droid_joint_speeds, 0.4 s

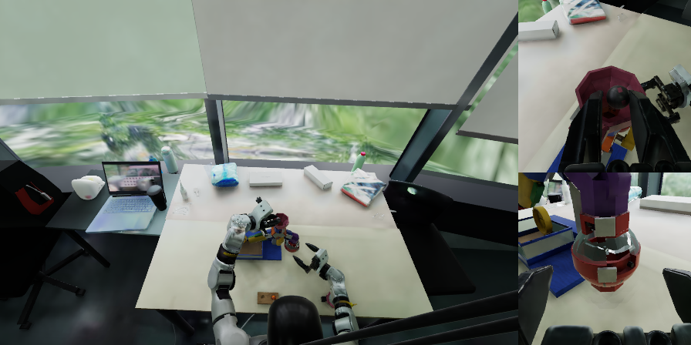R joints -36 -27 13 43 32 -14 49, 392 -92 65, 66 75 -7, 74 -67 -6, 81. L joints -86 36 -15 23 -21 64 -58, 404 25 285, 45 -78 -43, -87 -49 -1, 17. Camera -73 66 1016, 70 4 -71, 6 -100 0

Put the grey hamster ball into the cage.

[0.00, 0.00, 0.00, 0.00, 0.00, 0.00, 0.00, 0.00, -0.03, -0.10, 0.01, 0.24, 0.03, -0.14, 0.02, 1.00]
